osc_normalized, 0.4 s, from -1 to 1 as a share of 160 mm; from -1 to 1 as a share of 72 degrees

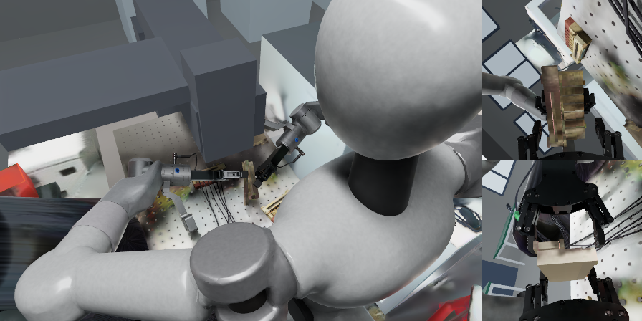R 315 -3 92, -35 91 -22, 60 4 -80, 53. L 344 35 113, -29 -92 -27, 61 4 -79, 70. Camera -132 297 816, 56 -32 -76, -49 -87 0

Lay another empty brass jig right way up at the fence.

[0.000, 0.000, 0.000, 0.000, 0.000, 0.000, 0.66, -0.019, -0.044, -0.016, 0.000, 0.000, 0.000, -1.00]
